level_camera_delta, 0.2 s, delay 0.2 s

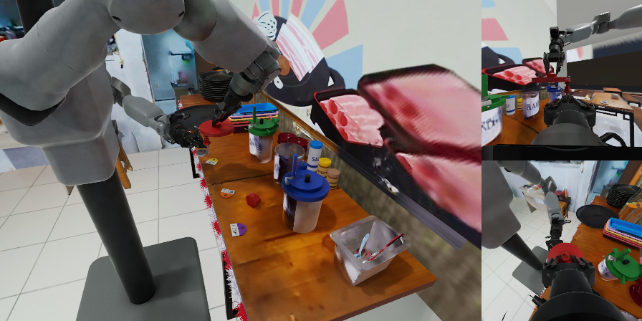R -86 333 788, -45 77 45, 70 0 71, 32. L -127 411 756, 70 -7 -71, -71 1 -70, 9. Camera 590, 0 53 85, 100 1 0

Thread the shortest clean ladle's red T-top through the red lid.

R466501463503501501468 L500500500500500500491
